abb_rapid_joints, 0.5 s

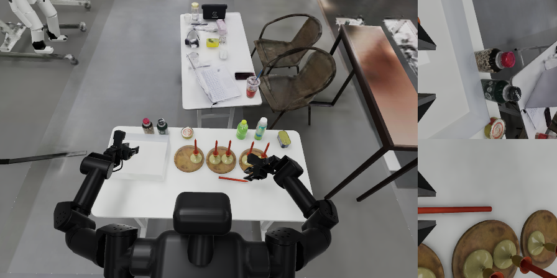R joints -36 -48 51 -79 -11 16 61, 477 -226 94, 7 58 -81, 99 -13 0, 30. L joints -28 52 -29 -79 48 35 -13, 595 398 151, 73 -24 -64, -32 -95 0, 54. Camera -109 -12 1338, 55 0 -84, 3 -100 2
T_ROB_R: MoveAbsJ [-35.8,-48.1,50.8,-79.5,-11.1,15.6,61.3], vmax, fine, tool0;
T_ROB_R: g_MoveTo 29.8;
T_ROB_L: MoveAbsJ [-27.7,52.2,-29.5,-78.6,48.2,34.8,-12.5], vmax, fine, tool0;
T_ROB_L: g_MoveTo 53.8;

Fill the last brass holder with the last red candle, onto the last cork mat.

T_ROB_R: MoveAbsJ [-36.7,-47.8,51.4,-77.4,-10.7,14.0,62.3], vmax, fine, tool0;
T_ROB_R: g_MoveTo 30.1;
T_ROB_L: MoveAbsJ [-26.1,51.8,-24.8,-71.2,50.9,33.7,-6.5], vmax, fine, tool0;
T_ROB_L: g_MoveTo 54.7;
